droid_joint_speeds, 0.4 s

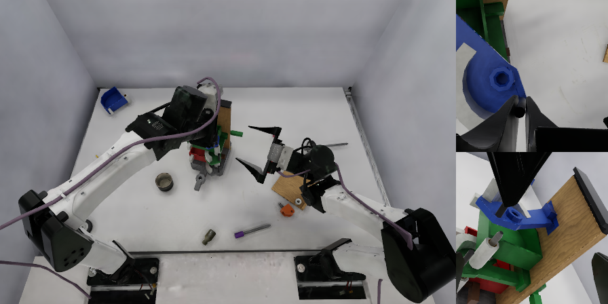R joints 25 72 28 56 -46 -29, 286 -54 255, 33 93 14, 73 -34 60, 92. L joints -41 88 86 -40 -3 -17, 315 34 250, 60 -45 -66, -44 -88 19, 7. Camera -109 9 852, 53 -2 -85, -2 -100 1

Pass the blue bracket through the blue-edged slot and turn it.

[0.00, 0.00, 0.00, 0.00, 0.00, 0.00, 0.00, -0.12, 0.07, 0.05, -0.06, -0.23, 0.09, 1.00]
